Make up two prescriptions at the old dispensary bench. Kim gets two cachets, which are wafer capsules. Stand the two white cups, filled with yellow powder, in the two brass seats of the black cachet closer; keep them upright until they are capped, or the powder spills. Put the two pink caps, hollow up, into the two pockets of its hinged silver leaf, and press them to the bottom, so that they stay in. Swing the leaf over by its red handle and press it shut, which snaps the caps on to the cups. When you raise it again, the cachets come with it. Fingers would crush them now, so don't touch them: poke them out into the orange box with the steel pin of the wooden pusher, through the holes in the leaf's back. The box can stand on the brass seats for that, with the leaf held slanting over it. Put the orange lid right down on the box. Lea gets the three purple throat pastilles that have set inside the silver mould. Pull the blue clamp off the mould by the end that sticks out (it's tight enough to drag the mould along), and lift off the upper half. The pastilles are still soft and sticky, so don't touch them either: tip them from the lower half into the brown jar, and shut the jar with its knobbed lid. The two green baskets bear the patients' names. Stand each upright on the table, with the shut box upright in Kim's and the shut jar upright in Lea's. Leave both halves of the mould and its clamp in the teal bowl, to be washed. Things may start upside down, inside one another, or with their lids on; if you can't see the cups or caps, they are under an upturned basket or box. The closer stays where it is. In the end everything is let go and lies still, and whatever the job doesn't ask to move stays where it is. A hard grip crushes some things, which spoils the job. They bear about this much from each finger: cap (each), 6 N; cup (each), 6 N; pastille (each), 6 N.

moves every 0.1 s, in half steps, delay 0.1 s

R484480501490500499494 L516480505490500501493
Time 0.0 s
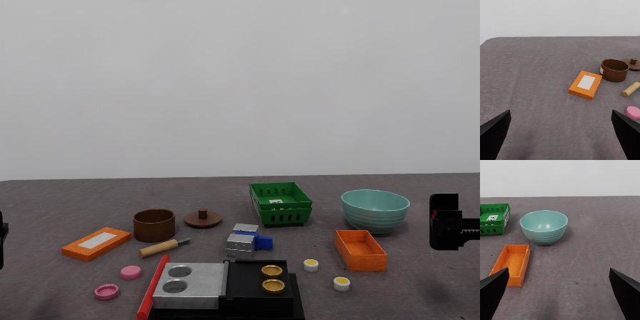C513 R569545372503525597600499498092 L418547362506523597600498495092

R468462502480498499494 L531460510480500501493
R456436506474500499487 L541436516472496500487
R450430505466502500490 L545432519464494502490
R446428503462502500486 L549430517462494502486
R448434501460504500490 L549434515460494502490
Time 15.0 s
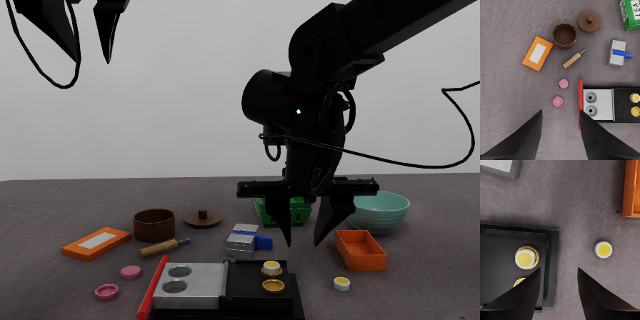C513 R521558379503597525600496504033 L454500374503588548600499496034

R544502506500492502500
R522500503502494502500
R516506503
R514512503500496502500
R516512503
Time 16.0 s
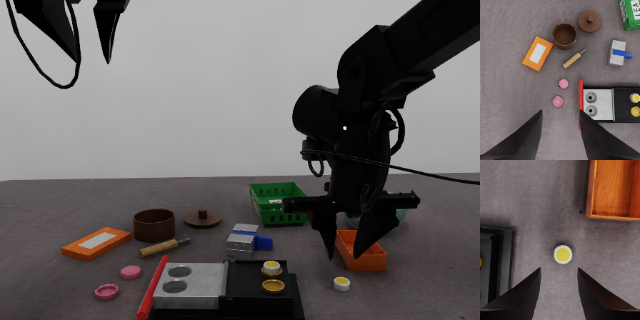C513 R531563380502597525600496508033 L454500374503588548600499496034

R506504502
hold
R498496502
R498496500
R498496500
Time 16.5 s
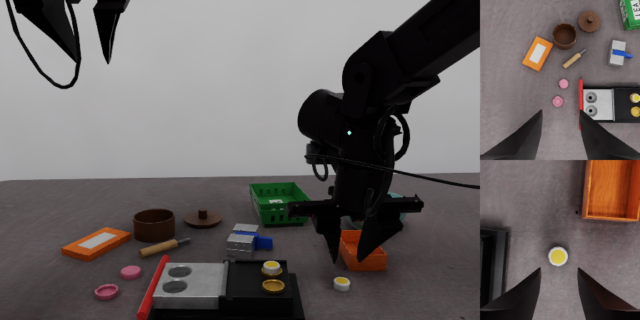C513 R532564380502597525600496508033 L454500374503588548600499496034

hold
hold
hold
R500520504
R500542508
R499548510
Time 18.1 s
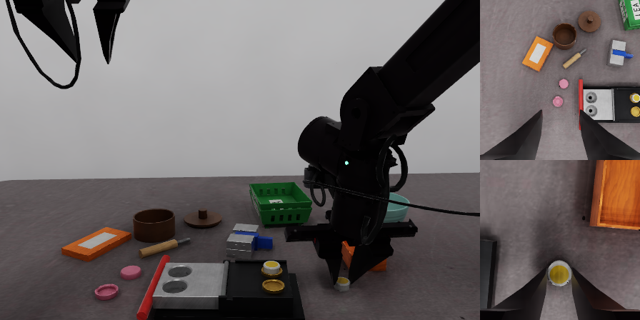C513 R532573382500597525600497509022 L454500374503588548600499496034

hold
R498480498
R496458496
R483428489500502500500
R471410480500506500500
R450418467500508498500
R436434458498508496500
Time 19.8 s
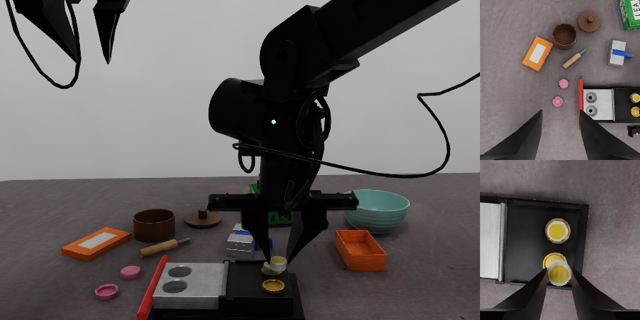C513 R508560370500597523600498504022 L454500374503588548600499496034

R496510500
R496510500
R498506502
R502502504
R504500504
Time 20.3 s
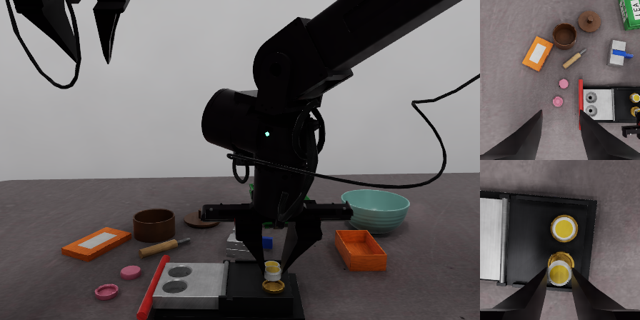C513 R507562370500597523600498504022 L454500374503588548600499496034

R504498504
R504498504
R504498504
hold
hold
hold
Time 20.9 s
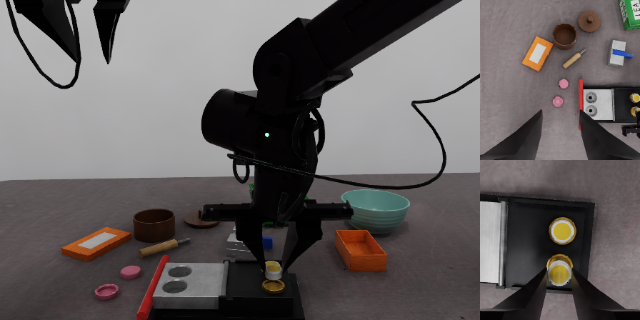C513 R507562370501597525600498503022 L454500374503588548600499496034

hold
R500506498
R500512498
R500512498498500500500
R500514500
R498514502
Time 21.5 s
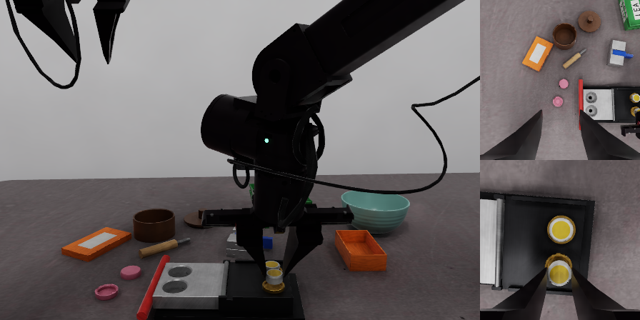C513 R507564370502597525600497503022 L454500374503588548600499496034

R498514502
R498510500
R500506500
R500504500
R500504500498500500507
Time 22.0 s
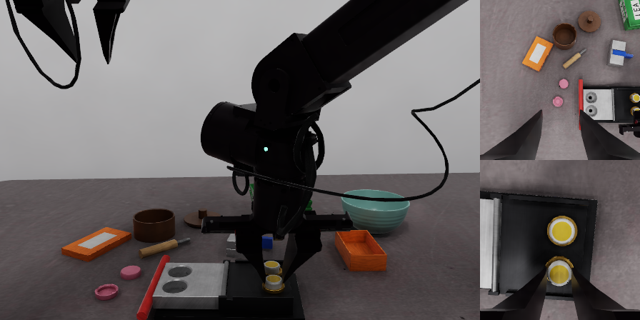C513 R507566370502597525600497503022 L454500374503588548600499496034

R500502500498500500507
hold
hold
hold
hold
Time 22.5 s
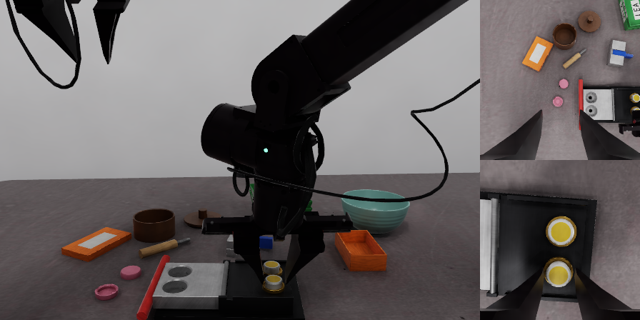C513 R507566370502597524600497503028 L454500374503588548600499496034

hold
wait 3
R500482496 L500520500494500502505
R502462492502498500500 L500540502490500501505
R517446489504490502500 L502562504486500499500
R529436486506484502500 L502570504484500497500
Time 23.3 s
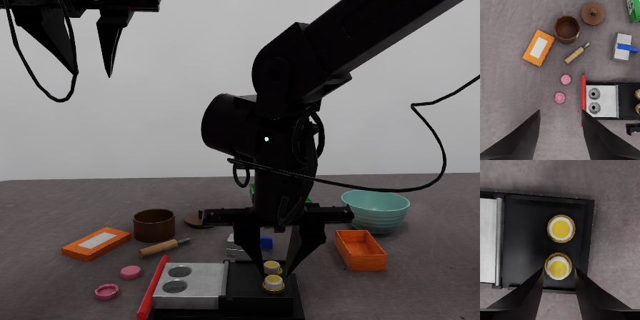C513 R508560369501597525600498505028 L454507374501590543600501497038

R531446488504482500500 L504562504486502497500
R547466485504480498500 L504562504486502497500
R561480481504478500500 L504568504486502497500
R565484482506480500500 L504568504484502497500
R549502487506480502500 L504570506484502497500
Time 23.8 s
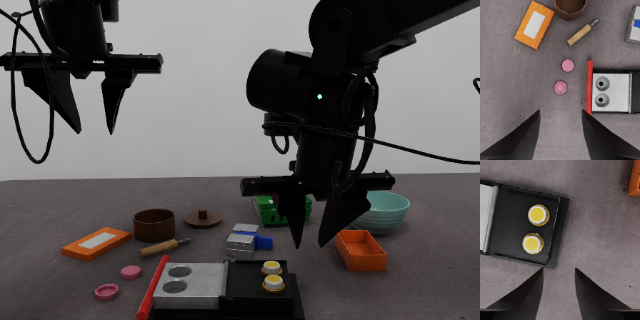C513 R518552366497596528598498518028 L453522374501595532600500497038

R539518488504482502500 L502572506484502497500
R530524494504484502500 L502570504484502497500
R512510499504490504500 L504570504484502497500
R498500502504494504500 L504574504484502497500
R494496504504498504500 L504572504484502497500
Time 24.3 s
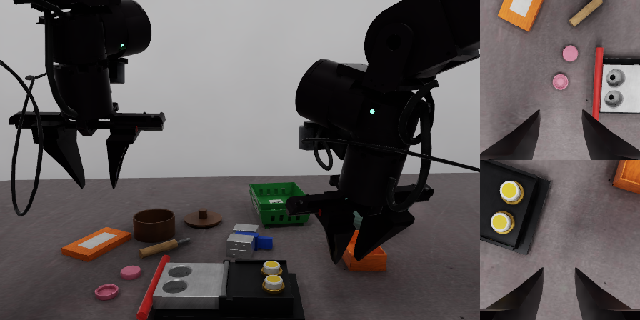C513 R527555363494596529596498528028 L453540375501598518600499497038

R496496502 L504570506484502497500
R496496502 L504564504484502497500
R496496502 L502558502486502497500
L502546502490502497500
L502536502492502498500
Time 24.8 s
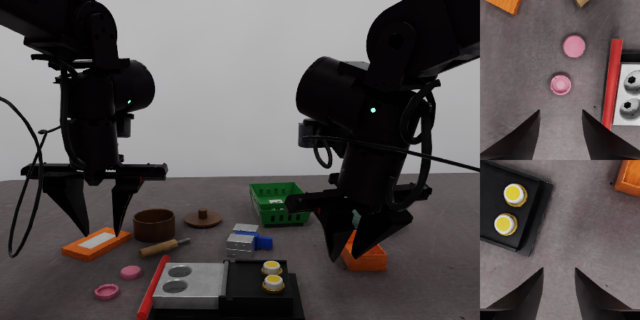C513 R526555363493595530596498529028 L452556376501600506600499497038

L502530500492502500500
L502524500492502500500
L502522498494502498500
L502518498
L502516498494500498500
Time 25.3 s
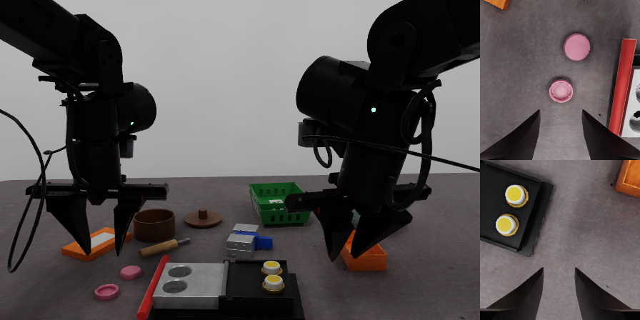C513 R526555363492595530596499529028 L452562376502600502600498496038

L502518500494500500500
L502518498494500500500
L502510500
L502504498
hold
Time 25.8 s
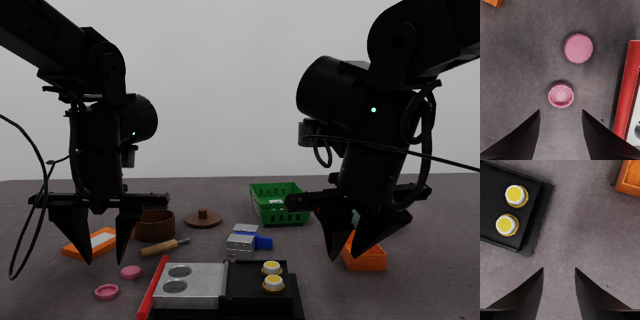C513 R526555363492595530596499529028 L452565377501600500600499497038

hold
hold
hold
hold
hold
hold
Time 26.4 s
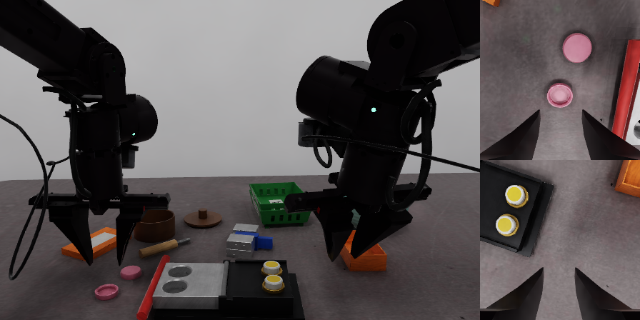C513 R526555363492595530596499529028 L453565377502600499600498497038

hold
L500522500
L500544500
L500548504
L502538506
L502524506
L502516504
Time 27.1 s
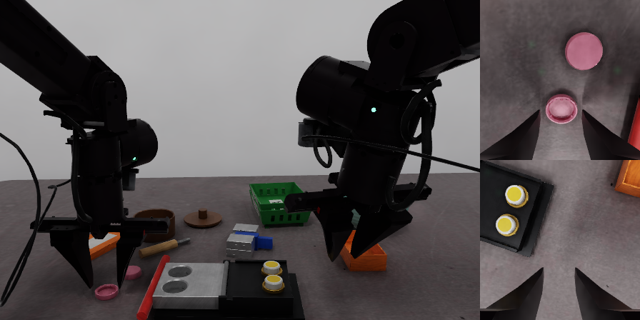C513 R526555363492595530596499529028 L452574376501600498600498497038

L502506502
hold
L500500502500502500489
L502500502500502500489
L502500500500500500494
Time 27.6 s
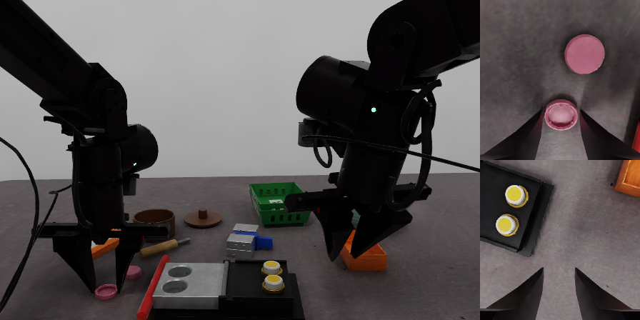C513 R526555363492595530596499529028 L452575376502600498600498496031

hold
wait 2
L502478500
L506456498
L531434488500496500500
L553424477500494500500
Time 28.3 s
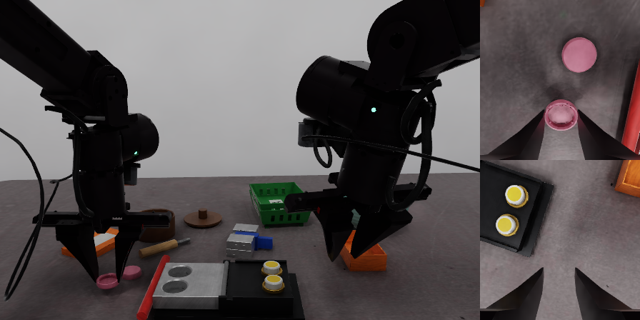C513 R526555363492595530596499529028 L454570377502600499600498496029

L566448470498494502500
L560476471498492502500
L549494477498492502500
L539496484498492502500
L523496491
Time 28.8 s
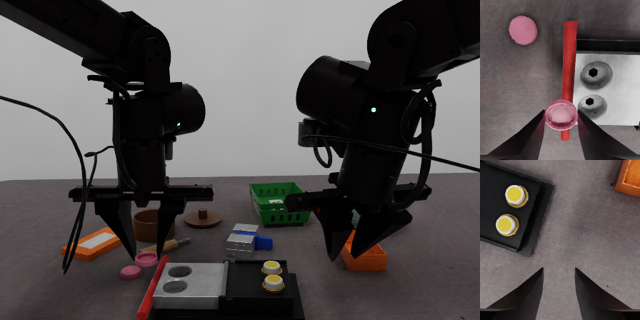C513 R526555363492595530596499529028 L469561372502600499600498499029

L516504493
L516510493
L516514493
L516510495
L512510497
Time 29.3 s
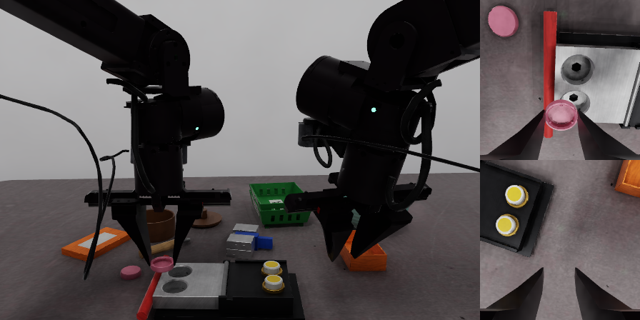C513 R526555363492595530596499529028 L473562370502600498600498501029

L512510497
L512510497502496500500
L512510497
L506506498
hold
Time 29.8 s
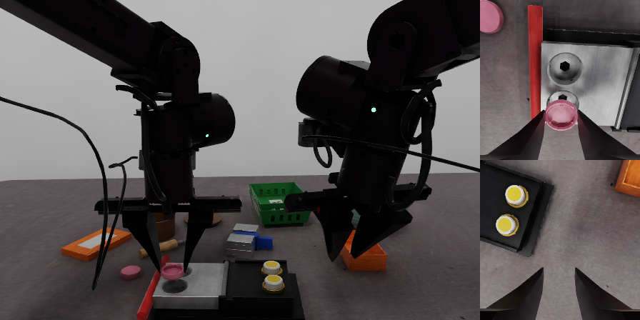C513 R526555363492595530596499529028 L476564369502600499600498502029

hold
hold
hold
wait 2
L500506500
L502512496504500502500
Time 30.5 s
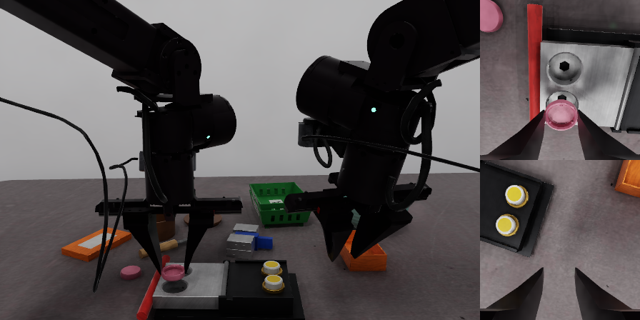C513 R526555363492595530596499529028 L476564369502600499600498502029

L502510496
L502508500
L502508504
L500508502
L500508502
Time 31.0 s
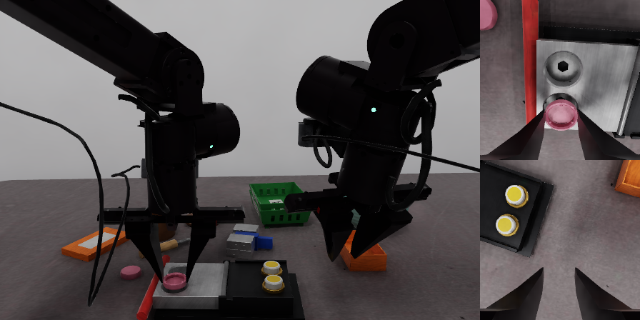C513 R526555363492595530596499529028 L476567368501600501600499502029

L500504502
hold
L498500502500500500506
L498500502500500500506
hold
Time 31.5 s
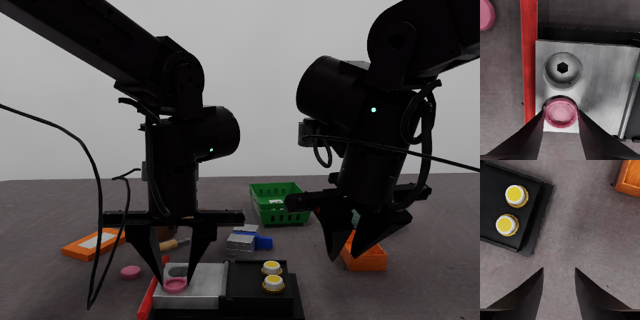C513 R526555363492595530596499529028 L476568369501600501600499502032

hold
hold
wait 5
L498482502
L496464504502498500500
L475464525510492501500
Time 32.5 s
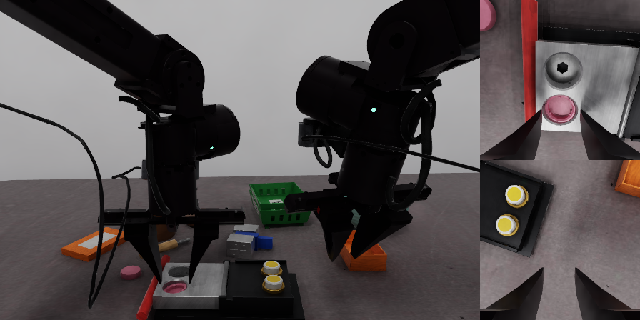C513 R526555363492595530596499529028 L476566369501600501600499502034

L453474543516486501500
L453486545516486503500
L459496546516488503500
L463502544516490501500
L464504542516490501500
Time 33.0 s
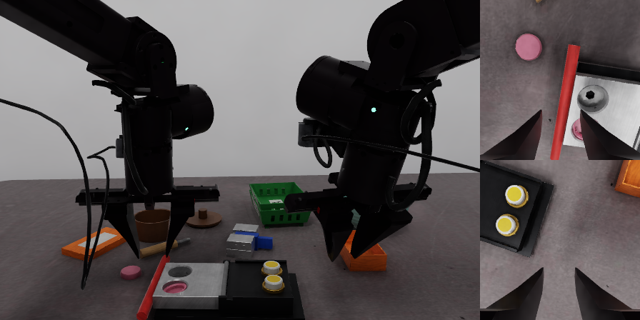C513 R526555363492595530596499529028 L467562377499599511599500512034

L470502538516492501500
L485500523510496501500
L489500519508496500500
L487502517506496500500
L485504517508496500500
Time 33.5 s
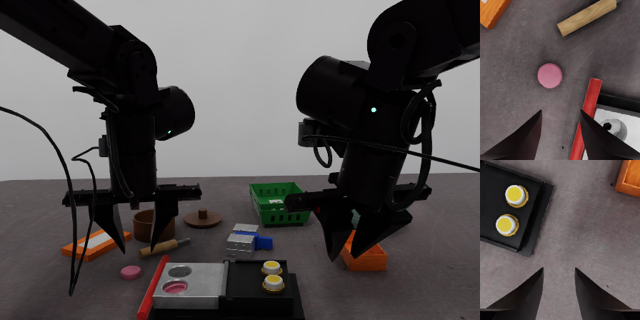C513 R526555363492595530596499529028 L461564383497598519598499518034

L487504517506496500500
L491502516506498500500
L491500516506498500500
L491502514506498500500
L491502514506498500500
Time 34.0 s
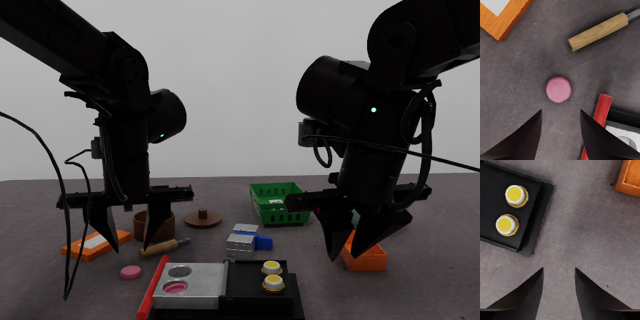C513 R526555363492595530596499529028 L458565386496597523598499521034

L495500510
L500498506
L500498504
hold
hold
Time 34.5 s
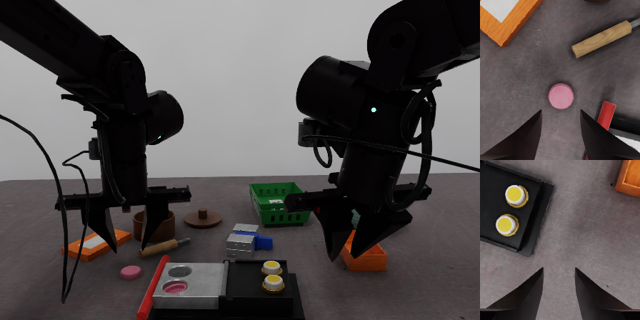C513 R526555363492595530596499529028 L458565387496597524598499521034

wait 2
R489488511505492512500 L500520504
R481476523511486525500 L497542510
R472466528514480533500 L497546510
R468464528516476535500 L499538510
R466462528516474535500 L504524508
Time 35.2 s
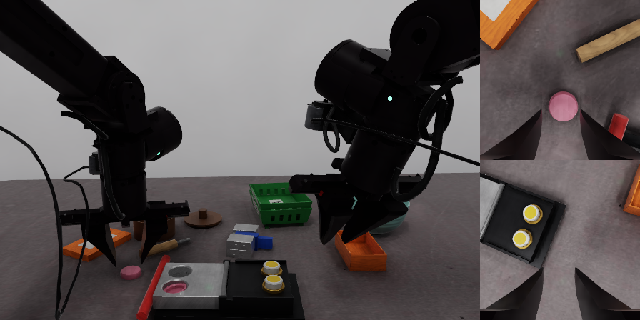C513 R524550367476591535593511536028 L457572388495597525598499521034

R466460530516476537500 L502518506
R464460530516476537510 L502510502
R464460528518474537510 L500506500
R464458528518474537506 L500502500498500498493
R464456528518474537500 L500502498498500498493
